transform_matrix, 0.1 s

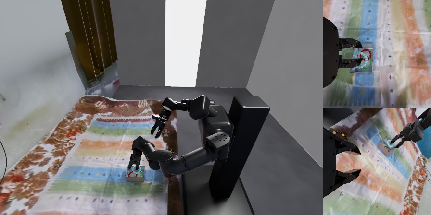R 421 -217 187, 44 39 -81, 65 -76 -1, 30. L 554 82 117, 25 -13 -96, -97 -5 -24, 8. Camera 283 825 1173, 5 -84 -54, -100 -6 0
right matrix: 0.616 0.651 0.442 0.421 0.524 -0.759 0.387 -0.217 0.588 -0.006 -0.809 0.187; gripper: 0.030
left matrix: 0.020 -0.969 0.246 0.554 -0.991 -0.052 -0.127 0.082 0.136 -0.241 -0.961 0.117; gripper: 0.008

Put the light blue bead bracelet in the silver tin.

right matrix: 0.616 0.651 0.443 0.420 0.524 -0.759 0.387 -0.217 0.588 -0.006 -0.809 0.187
left matrix: 0.020 -0.969 0.246 0.554 -0.990 -0.053 -0.129 0.081 0.138 -0.241 -0.961 0.111; gripper: 0.000
